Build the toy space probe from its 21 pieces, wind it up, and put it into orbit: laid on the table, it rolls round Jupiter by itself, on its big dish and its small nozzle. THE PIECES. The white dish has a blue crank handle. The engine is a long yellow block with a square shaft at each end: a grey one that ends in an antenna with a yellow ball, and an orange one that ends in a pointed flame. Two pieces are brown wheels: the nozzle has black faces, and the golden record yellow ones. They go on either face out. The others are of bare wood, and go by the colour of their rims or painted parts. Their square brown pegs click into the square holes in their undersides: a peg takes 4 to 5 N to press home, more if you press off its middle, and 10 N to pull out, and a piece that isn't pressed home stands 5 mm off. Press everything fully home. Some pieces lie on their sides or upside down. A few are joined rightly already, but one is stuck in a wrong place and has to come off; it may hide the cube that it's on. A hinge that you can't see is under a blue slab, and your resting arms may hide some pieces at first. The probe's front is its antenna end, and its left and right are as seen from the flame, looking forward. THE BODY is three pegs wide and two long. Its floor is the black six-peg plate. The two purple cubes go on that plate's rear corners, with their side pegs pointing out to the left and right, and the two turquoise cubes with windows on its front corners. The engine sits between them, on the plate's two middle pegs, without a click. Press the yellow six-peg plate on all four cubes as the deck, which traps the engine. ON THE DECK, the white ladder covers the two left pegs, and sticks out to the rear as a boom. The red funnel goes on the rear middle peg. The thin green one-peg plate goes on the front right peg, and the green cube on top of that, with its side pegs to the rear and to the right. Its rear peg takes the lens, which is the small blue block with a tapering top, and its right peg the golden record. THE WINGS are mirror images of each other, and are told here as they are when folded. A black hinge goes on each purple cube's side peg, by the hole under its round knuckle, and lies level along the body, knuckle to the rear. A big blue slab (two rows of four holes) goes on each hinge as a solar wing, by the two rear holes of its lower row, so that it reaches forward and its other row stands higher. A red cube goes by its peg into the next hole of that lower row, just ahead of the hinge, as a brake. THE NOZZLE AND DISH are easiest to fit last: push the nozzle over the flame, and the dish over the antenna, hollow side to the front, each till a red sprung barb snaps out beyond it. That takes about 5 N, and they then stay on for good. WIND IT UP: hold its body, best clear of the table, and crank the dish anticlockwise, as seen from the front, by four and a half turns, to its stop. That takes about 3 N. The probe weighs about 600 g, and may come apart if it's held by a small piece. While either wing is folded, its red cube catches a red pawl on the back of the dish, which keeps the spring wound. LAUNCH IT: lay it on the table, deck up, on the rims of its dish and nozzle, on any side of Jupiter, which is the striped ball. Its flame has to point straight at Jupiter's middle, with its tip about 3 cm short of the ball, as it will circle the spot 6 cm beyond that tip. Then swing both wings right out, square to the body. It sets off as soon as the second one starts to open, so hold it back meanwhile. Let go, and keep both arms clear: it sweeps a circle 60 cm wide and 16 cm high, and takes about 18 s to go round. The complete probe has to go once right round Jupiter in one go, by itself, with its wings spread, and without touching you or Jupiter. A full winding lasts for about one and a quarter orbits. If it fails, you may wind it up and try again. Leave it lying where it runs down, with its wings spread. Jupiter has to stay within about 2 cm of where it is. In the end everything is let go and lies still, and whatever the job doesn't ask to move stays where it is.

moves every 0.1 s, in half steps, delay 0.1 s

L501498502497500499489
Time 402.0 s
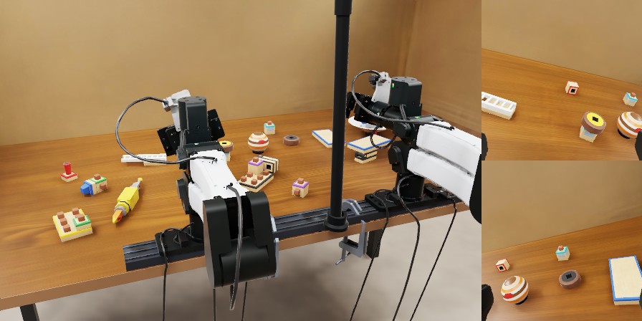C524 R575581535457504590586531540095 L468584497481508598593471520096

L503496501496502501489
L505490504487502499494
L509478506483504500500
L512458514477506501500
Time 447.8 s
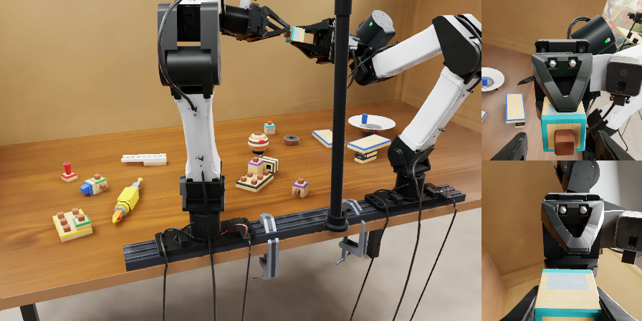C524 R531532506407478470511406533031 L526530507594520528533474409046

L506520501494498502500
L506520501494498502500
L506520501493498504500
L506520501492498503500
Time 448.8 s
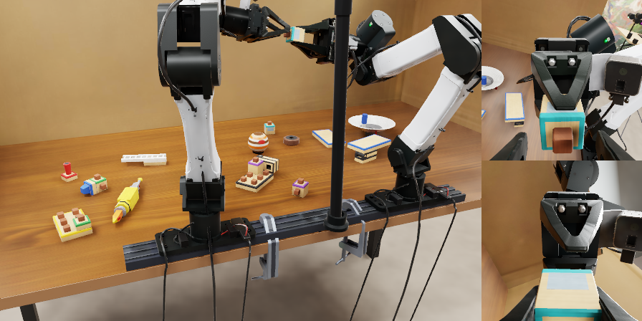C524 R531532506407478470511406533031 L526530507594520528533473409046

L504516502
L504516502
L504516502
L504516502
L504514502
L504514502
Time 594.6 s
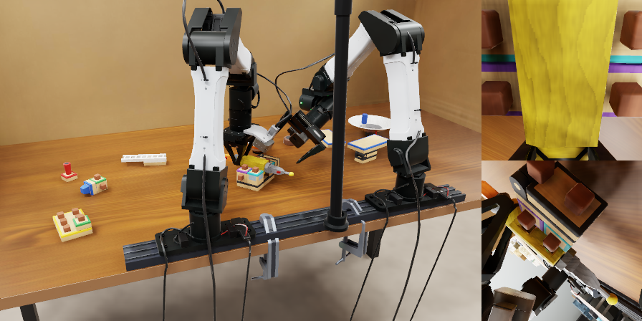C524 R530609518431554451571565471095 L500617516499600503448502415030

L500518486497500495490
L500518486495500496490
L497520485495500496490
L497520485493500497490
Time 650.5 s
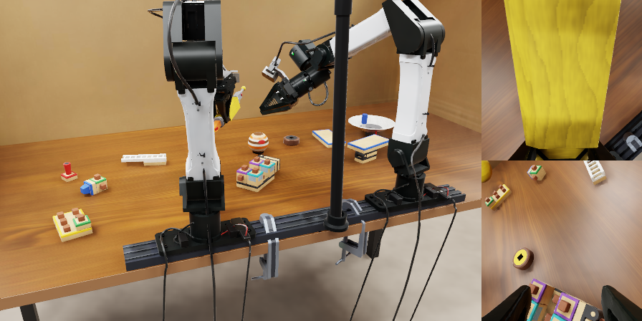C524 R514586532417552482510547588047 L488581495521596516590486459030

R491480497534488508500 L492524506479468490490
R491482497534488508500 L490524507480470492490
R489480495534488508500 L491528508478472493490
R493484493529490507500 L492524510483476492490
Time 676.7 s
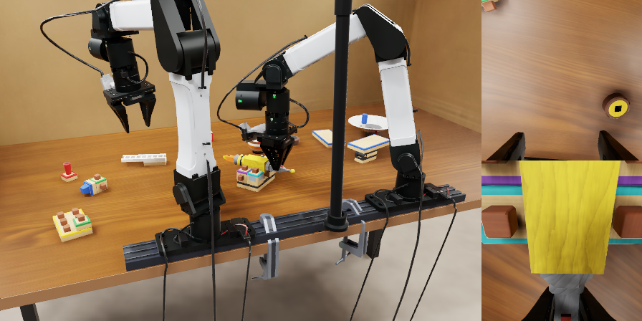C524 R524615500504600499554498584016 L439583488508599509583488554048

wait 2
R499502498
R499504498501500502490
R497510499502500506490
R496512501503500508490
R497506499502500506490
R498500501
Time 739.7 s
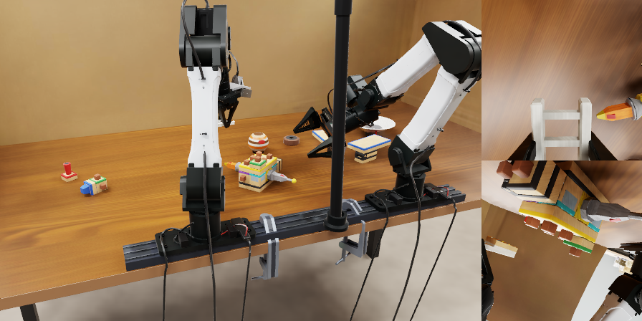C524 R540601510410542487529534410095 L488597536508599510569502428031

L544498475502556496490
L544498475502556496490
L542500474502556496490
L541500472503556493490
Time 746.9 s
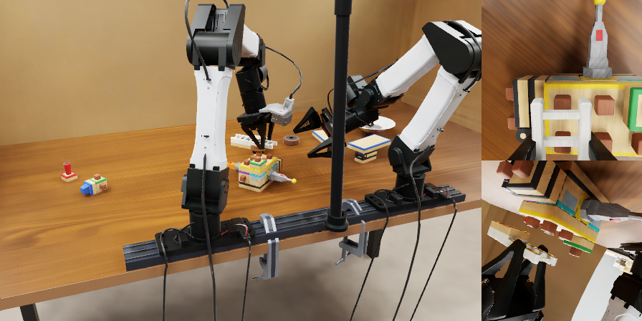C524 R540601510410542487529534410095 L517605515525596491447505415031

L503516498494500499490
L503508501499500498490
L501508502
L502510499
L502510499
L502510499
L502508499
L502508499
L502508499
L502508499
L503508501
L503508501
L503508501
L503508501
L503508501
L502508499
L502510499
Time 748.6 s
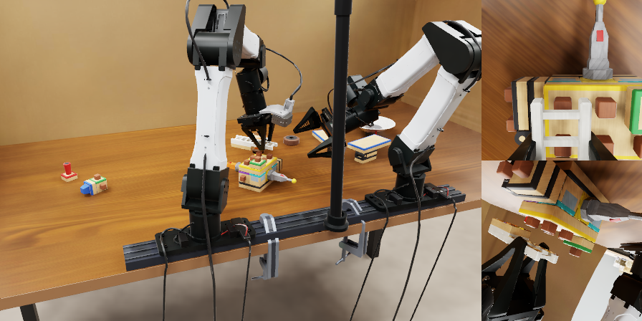C524 R540601510410542487529534410095 L517605515525596491447505415031

L502510499
L500512500496502501490
L500514500
L500516500
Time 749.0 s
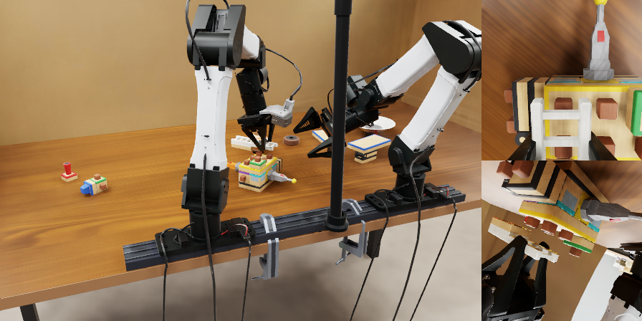C524 R540601510410542487529534410095 L517606515525596491447506415031

L500518500
L500520500494500502490
L499522498494500502490
L499524498492500503490
L498522497492500503490
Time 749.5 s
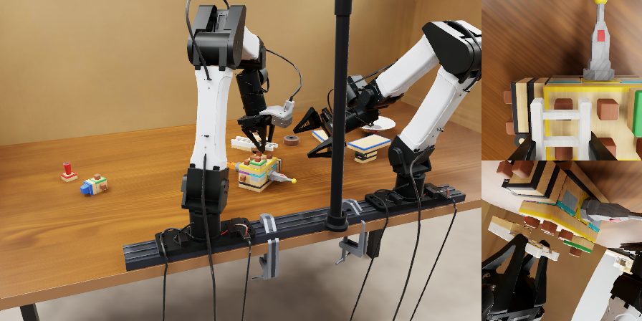C524 R540601510410542487529534410095 L517606515525596490447505415031

L498522497492500503490
L498518497494500502490
L499516498
L498516497494500502490
L499516498495500503490
L499516498
L498516497
L498516497
L498516497
L498516497
L498516497494500502490
L499514498
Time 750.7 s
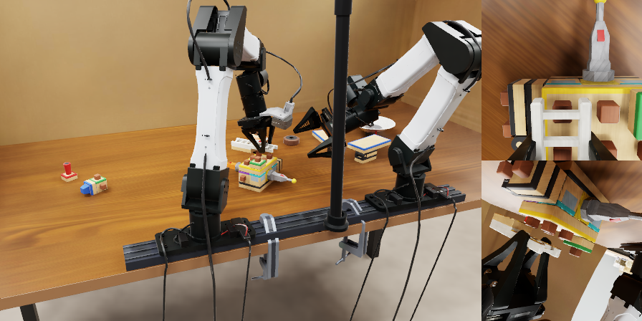C524 R540601510410542487529534410095 L517608515524596489447504415031

L499510498
L498506501
L500504500
L500504500
L498504501
L498504501
L498504501
L498504501
L498504501
hold
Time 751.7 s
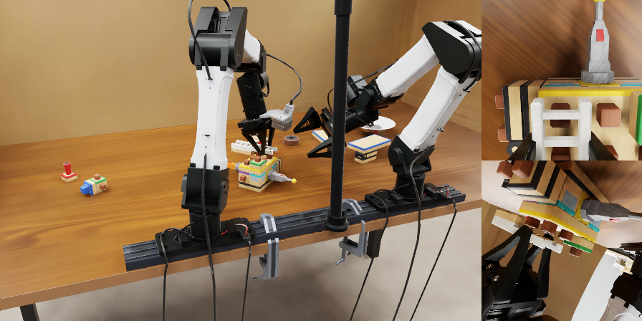C524 R540601510410542487529534410095 L517609515524596487447502415031

hold
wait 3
L500502500
L500504500502500496490
L493518493498500501490
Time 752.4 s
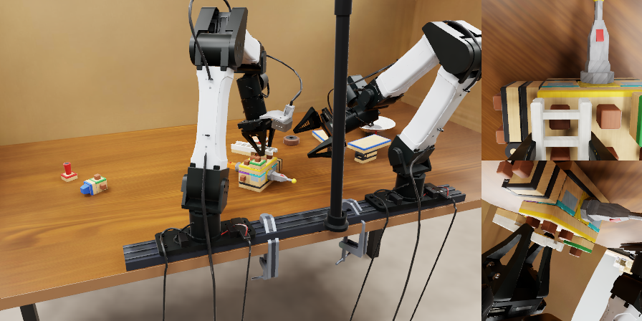C524 R540601510410542487529534410095 L517609515524596487447502415031

L487528485495500506490
L485536481490500510490
L479540480489500512490
L475544478487500513490
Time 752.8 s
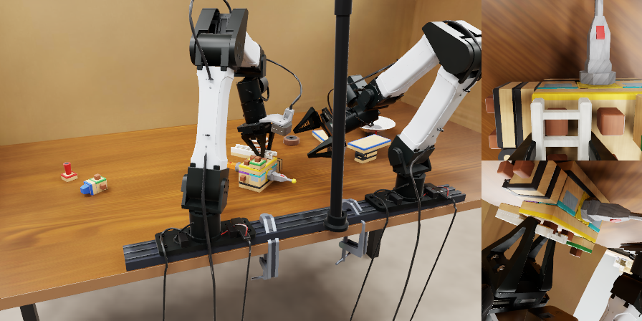C524 R540601510410542487529534410095 L517612514523596487446501416031

L470554474484500518490
L472554473485500517490
L474552472484500516490
L474552472484500516490
L474554472484500516490
L482536481488500511490
L491518487493500504490
L500502493497500499490
L507486500504500495490
L506486501
L504486499
L503488501
L503488501
L504488499
L504486499
L504486499
L503488501
L503486501
L503486501
L504486499
L504486499
L504488499
L503488501502498496514
L503486501502498496508
L503488501502500496506
L503488501
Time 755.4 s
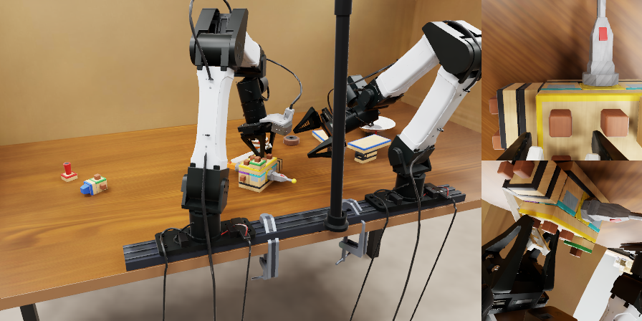C524 R540601510410542487529534410095 L517611514524596487446502416040

L503488501
L503488501
L503488501
L500488500
L500488500
L503488501
L503488501
L503488501
L500488500
L501488502
L503488501
L503488501
L501488502
L501488502
L503488501
L503488501
L500486500
L498484501
L495480503500500500500
L492478506500502500500
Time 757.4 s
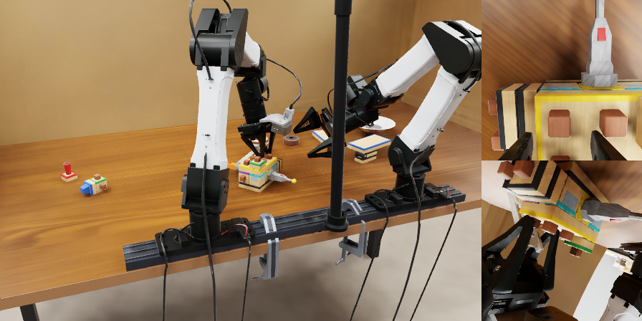C524 R540601510410542487529534410095 L517611514524596487446502416039

L490478510500502500500
L487484516501504502500
L484488518
L482494520499504503500
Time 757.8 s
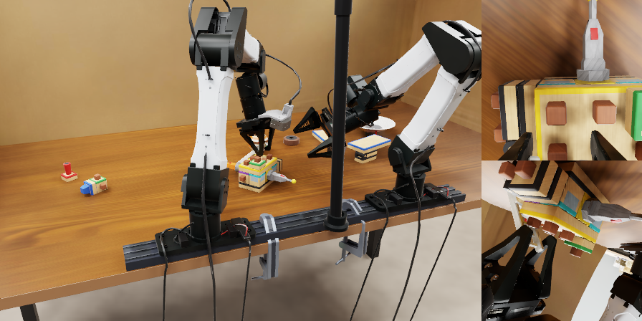C524 R540601510410542487529534410095 L516608514524596485444501417039

L481500515
L484500516
L488500511
L490500510
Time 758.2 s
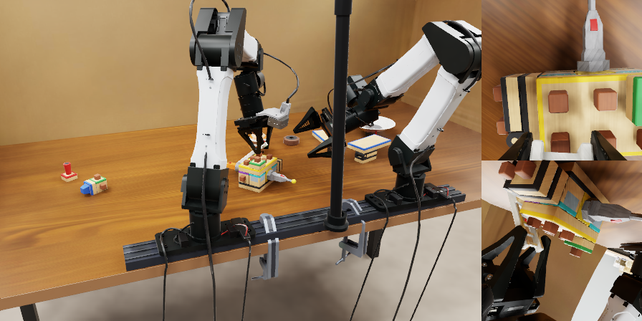C524 R540601510410542487529534410095 L515608515524596484443500418039

L490500510
L490500510
L490500510
L490500510
L490500510
L493502507
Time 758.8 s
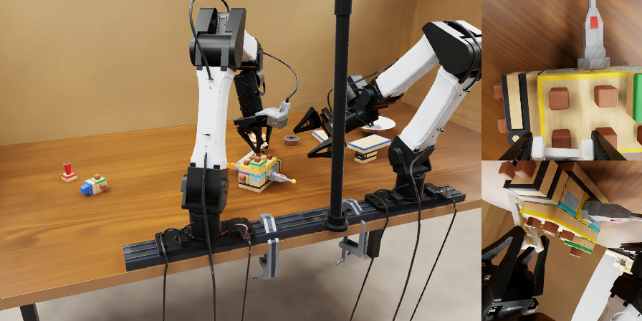C524 R540601510410542487529534410095 L514608516523596484443500418039

L495502503
hold
hold
hold
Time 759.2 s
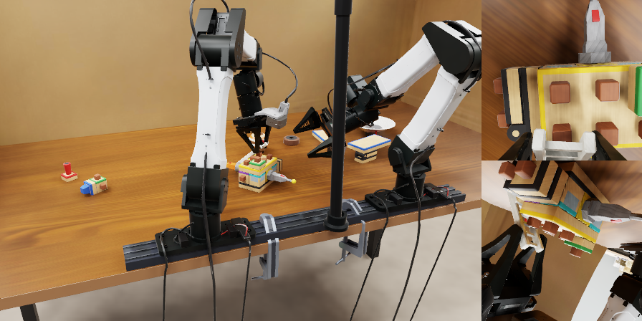C524 R540601510410542487529534410095 L514608516523596484443500418039

L498500501501500502461
L498500501501500502461
L500500500500500500468
L500500500500500500468
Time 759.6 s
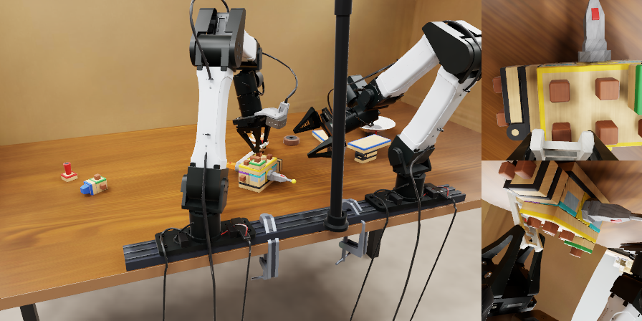C524 R540601510410542487529534410095 L514608516522596484443500418032

L500500500500500500468
L500496500
L499492503
L496482505
L494474509
L489462512
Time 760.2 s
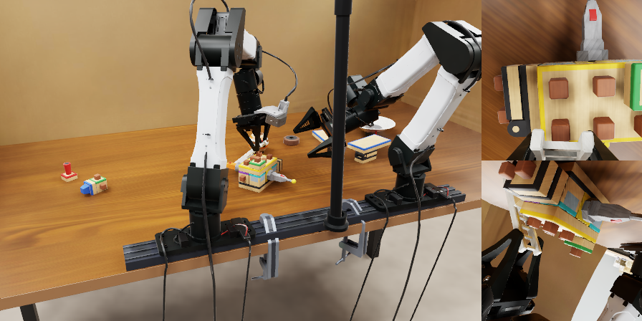C524 R540601510410542487529534410095 L513606517522596484443499418032

L488454515
L484442523508496502490
L480434528514492503490
L471430529517482508490
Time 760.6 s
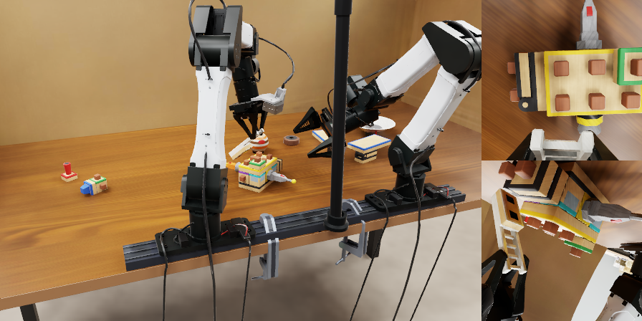C524 R540601510410542487529534410095 L511598519522597485444500417032

L463426530520474511490
L454430529520464515490
L449432528521458517490
L443446522518452519490
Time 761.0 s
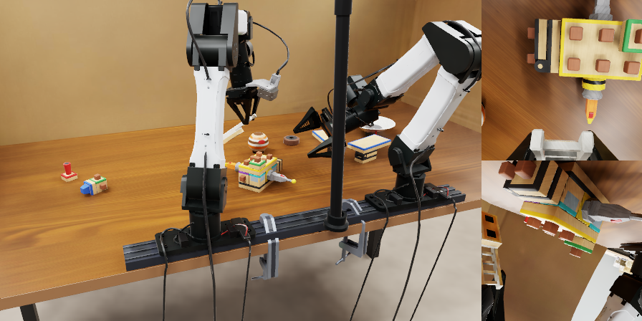C524 R540601510410542487529534410095 L505590525517598494453503412032

L439456520516450520490
L436470517512448521490
L434478516510446522490
L435486515509446523490
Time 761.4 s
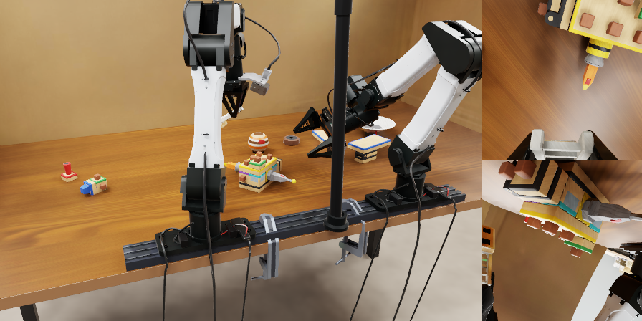C524 R540601510410542487529534410095 L496586528507600501474503403032

L434494513509444523490
L434506513507444524490
L432516510504444524490
L431530508501446526490
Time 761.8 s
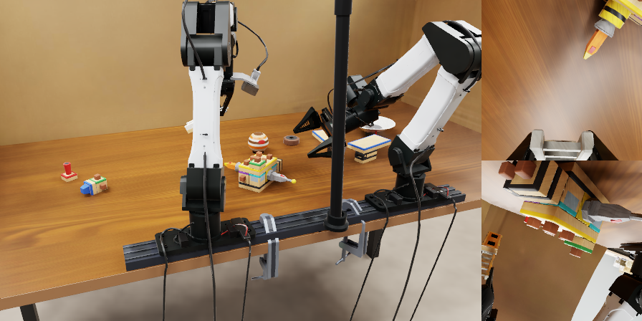C524 R540601510410542487529534410095 L486586530496600504499504400032

L430544504496446527490
L431556498494446526490
L431564491492446527490
L434572482489450527490
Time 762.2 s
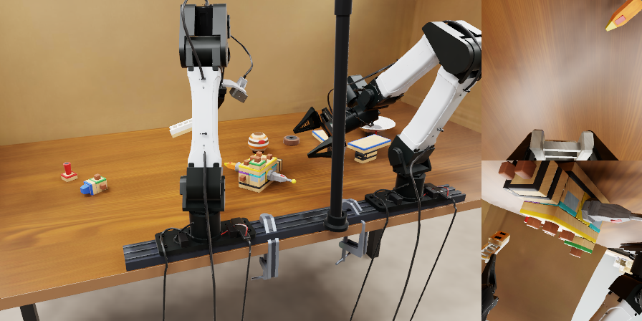C524 R540601510410542487529534410095 L476591531484599500524504403032

L440578476487454528490
L453564477489464522490
L460564474487470521490
L466560472488474518490
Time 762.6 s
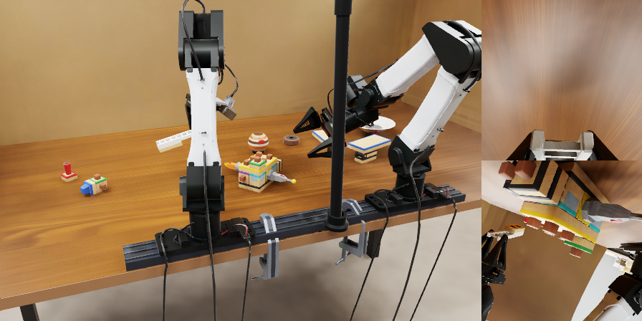C524 R540601510410542487529534410095 L468601529475596491541502409032

L470560470488476518490
L476550475490482514490
L480540477492484513490
L483534478493488512490
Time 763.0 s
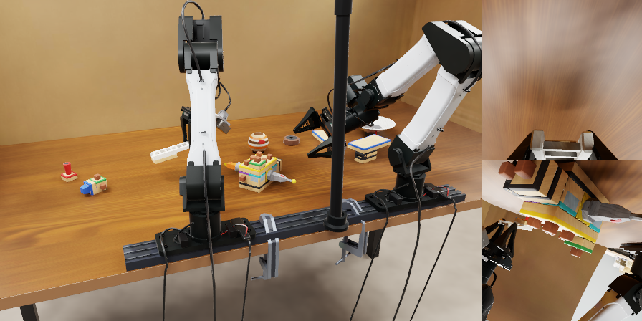C524 R540601510410542487529534410095 L464610526470594482551499414032

L484534477492490510490
L487532477494492509490
L488528479494492509490
L489526481493492507490
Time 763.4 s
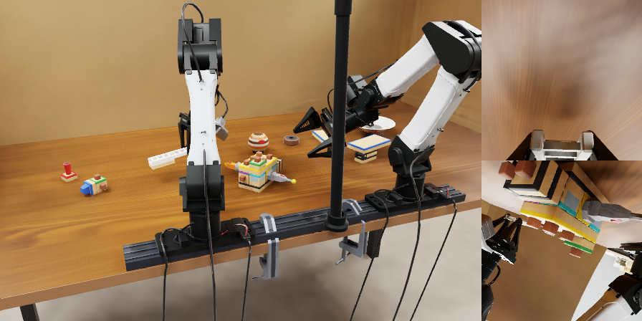C524 R540601510410542487529534410095 L462613524468592478554499416032

L489526481493492507490
L491528480495494506490
L492522481495494506490
L494516485496496505490
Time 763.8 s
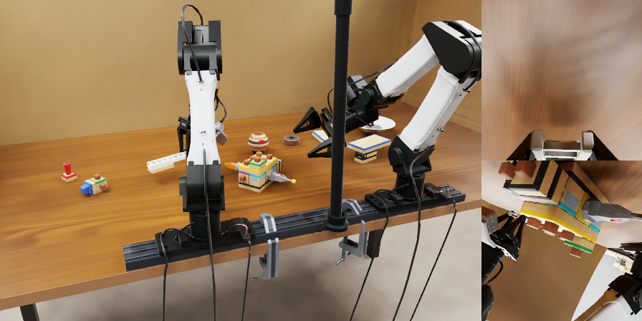C524 R540601510410542487529534410095 L462616523468591476555498417032

L494512487497496507490
L495512489499496506490
L495512489499496506490
L495510489496498505490
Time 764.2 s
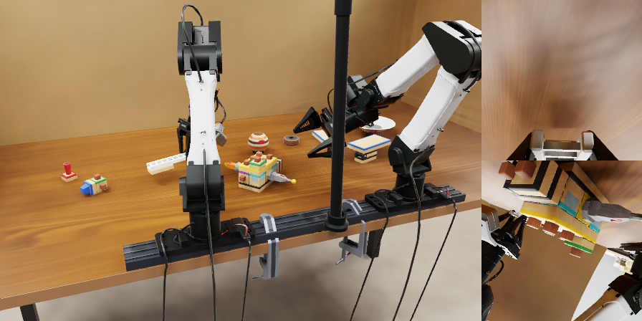C524 R540601510410542487529534410095 L461616523467591475556497417032

L495510489496498505490
L494510492
L494508492
L494508492
L494508492
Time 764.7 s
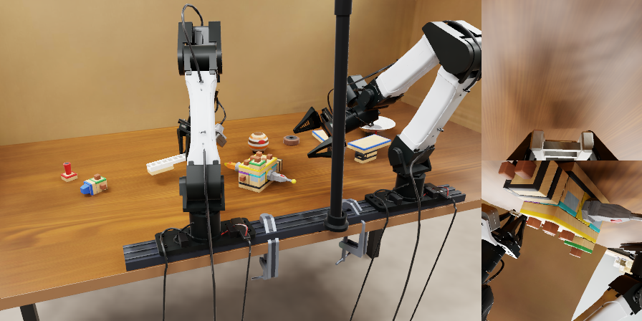C524 R540601510410542487529534410095 L461617523467591475556497417032

L496508491
L496508491
L496508491
L496508491
L497508492
L499508491
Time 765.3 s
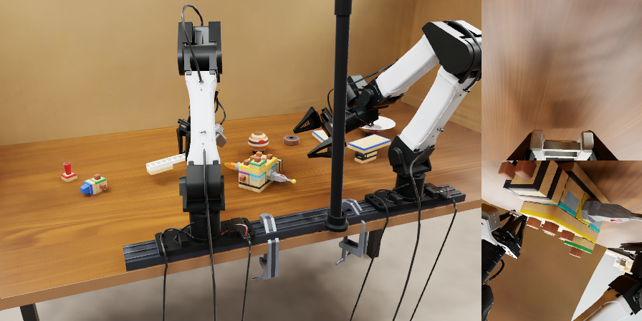C524 R540601510410542487529534410095 L461617522466591474556497417031

L498506494
L498506494
L498506494
L498504494
L498504494
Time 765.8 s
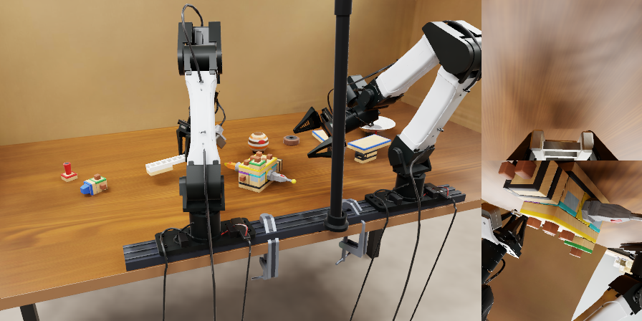C524 R540601510410542487529534410095 L461617522466590474556497417031

L499504496
L499504496
L499504496
L499504496
L499504496
L498502497
hold
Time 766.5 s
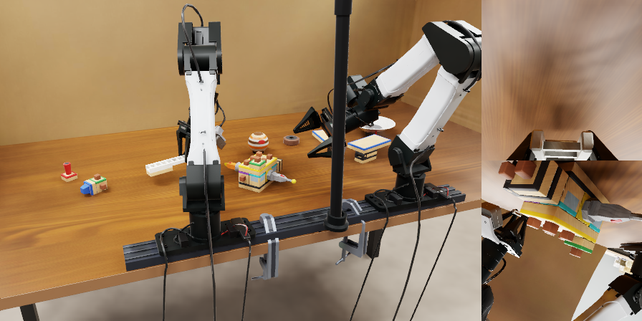C524 R540601510410542487529534410095 L461618521466590473557497418031

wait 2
L500502500
L500504500
L500510500502500499490
L500516500
L500522500501500497490
L500524500
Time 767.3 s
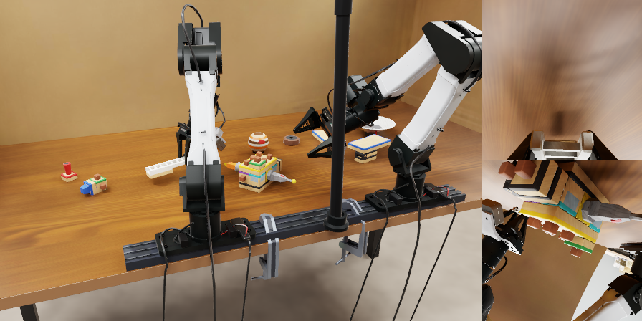C524 R540601510410542487529534410095 L461619522465590475557499418031

L501520497
L502520496499500496490
L502518499
L503520498
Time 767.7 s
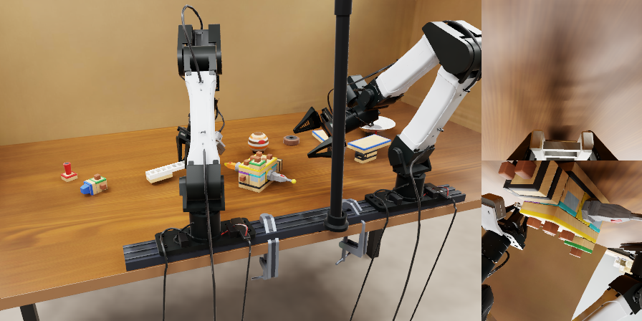C524 R540601510410542487529534410095 L460622522466591475557499418031

L503520498501500494490
L505522497500500493490
L505518497498500494490
L507516496497500492490
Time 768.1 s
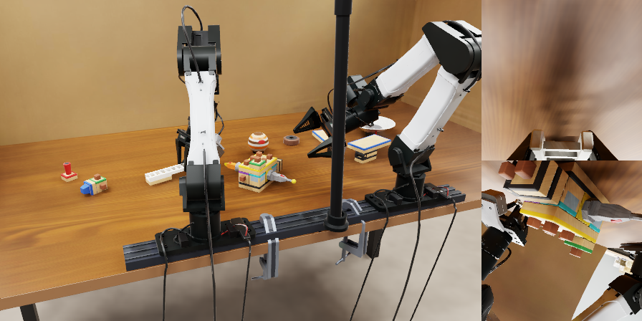C524 R540601510410542487529534410095 L460624522465591477557501418031

L507518496497500492490
L507518496497500492490
L507518496497500492490
L507516496497500492490
L507516496497500492490
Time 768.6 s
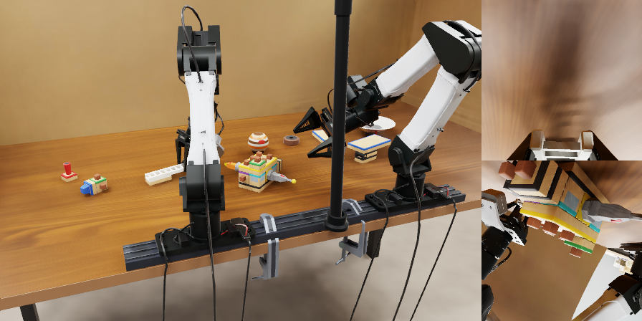C524 R540601510410542487529534410095 L459625522464590477557502418031

L508516494496500491490
L508516494496500491490
L507516496496500491490
L507516496496500491490
L507516496497500492490
L508516494497500492490
L508516494496500491490
L508516494496500491490
L508516494496500491490
L513520494495500486490
L516524492495502482490
L516524492495502482490
L516522492495500482490
L513518494497500488490
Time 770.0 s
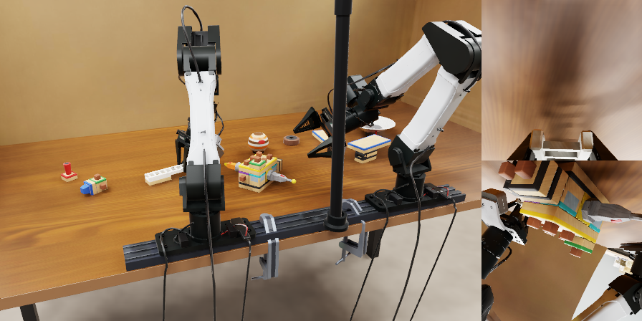C524 R540601510410542487529534410095 L459625522464591477557501418031

L508512497497498492490
L508514494497498492490
L509514496497498492490
L509514496497498492490
L509514496497498492490
L508514497497498492490
L509514496497498492490
L509512496497500492490
L509512496497498492490
L508512497497498492490
L508512497497500492490
L508514497499498491490
L509512496497498492490
L509512496497498492490
L509512496497498492490
L508512497499498491490
L508512497499498491490
L509512496497500492490
L509512496497500492490
L509512496497498492490
L509512496497498492490
L509512496497498492490
L508512497499498491490
L508512497499498491490
L509512496497500492490
L509512496497500492490
L509512496497498492490
L509512496497498492490
L508512497497498492490
L508512497499500491490
L508512497499500491490
L509512496497498492490
L509512496497498492521
L509512496497498492521
L508512497497500492518
L506504501
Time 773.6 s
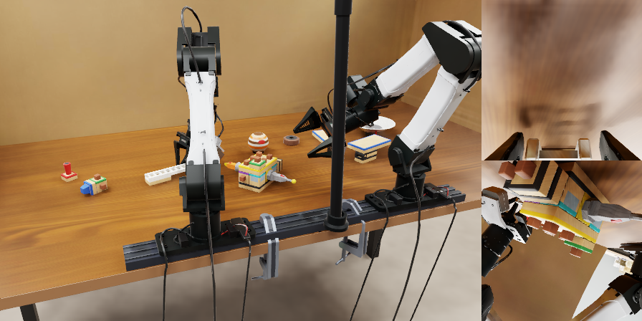C524 R540601510410542487529534410095 L460626522466591475557499418050

hold
hold
L502496503
L504492502
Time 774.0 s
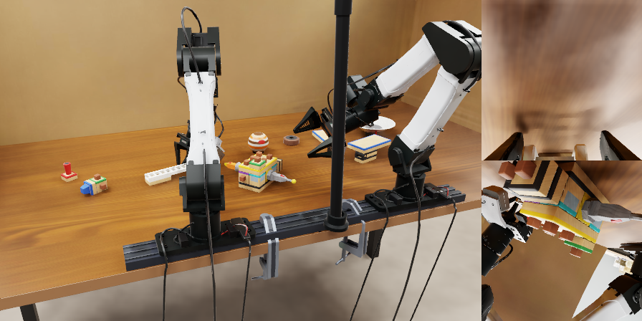C524 R540601510410542487529534410095 L460627521467591475558498418050

L507482507
L511470512
L510456515503500498500
L509444523509500496500
L496442515511500488500
L483438507515498483500
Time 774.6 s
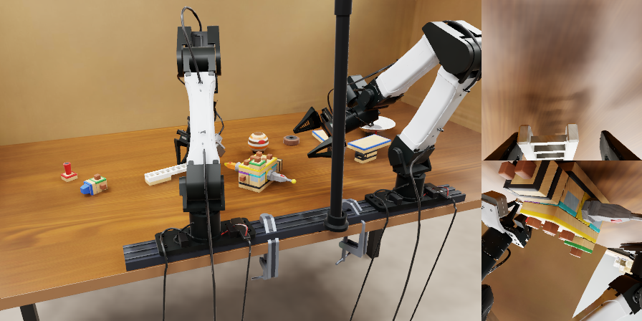C524 R540601510410542487529534410095 L461624521469591472558495419050

L459434494522498473514
L447434486528500466514
L463448484522506473507
L473464482520510477500
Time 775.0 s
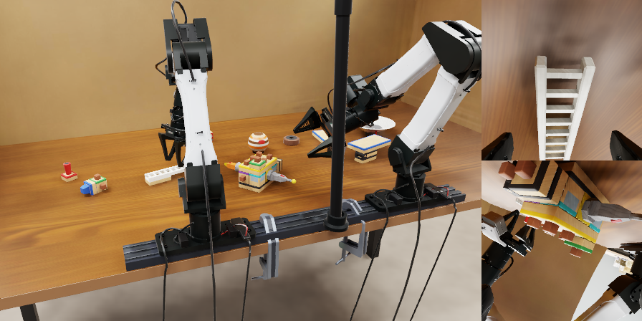C524 R540601510410542487529534410095 L452618518482596478562493422064

L482472484520512479500
L482470481521512481500
L481466486520510484500
L486466490520510487500
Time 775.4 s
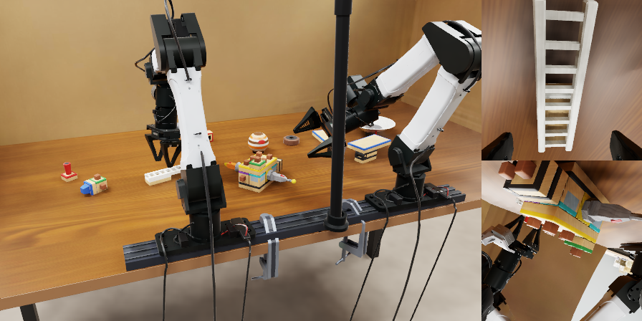C524 R540601510410542487529534410095 L448617514491598484561492421064

L491470494519510489500
L494472495518510490500
L495472496517508493500
L495472496515508494500
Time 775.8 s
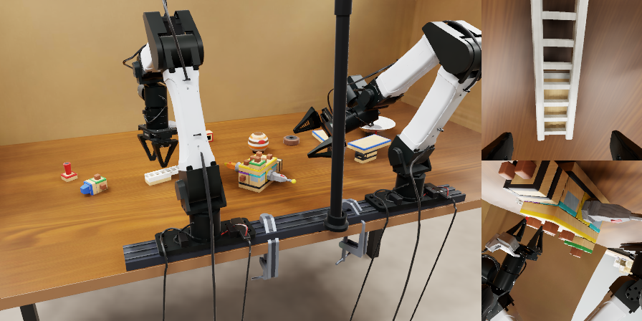C524 R540601510410542487529534410095 L444615511498600490559493420064

L497472499514508495500
L498472501513506498500
L497474502515506497500
L498474501513504498500
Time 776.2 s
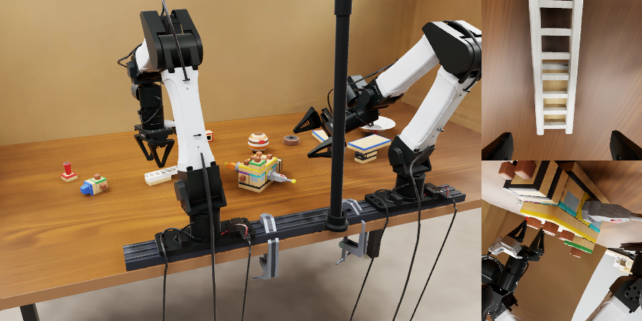C524 R540601510410542487529534410095 L443615510501600493558494419064

L499474503512504499500
L503476505510506500500
L504476507508504502500
L503476505508504502500
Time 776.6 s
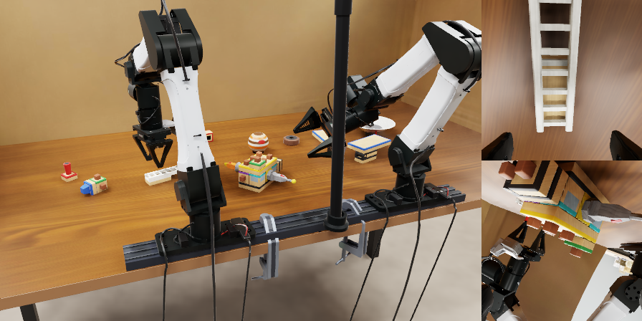C524 R540601510410542487529534410095 L443615510502600495558495419064

L503476505508504502500
L503476505508504502500
L503476505508504502500
L503476505508504502500
L503476505508504502500
L503480505508502502500
L502488503
